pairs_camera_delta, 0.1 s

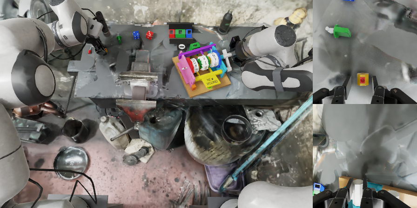R 340 -228 1010, -14 -6 99, 29 95 10, 21. L -264 -269 1095, 23 29 93, 37 86 -36, 41. Camera 922, 1 -39 -92

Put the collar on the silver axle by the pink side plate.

R: position x=+0 y=+0 z=+0 rotation rx=+0.1 ry=+0.0 rz=+0.0 grip=-20 | L: position x=+0 y=+2 z=-1 rotation rx=-0.3 ry=+0.1 rz=+0.0 grip=-1
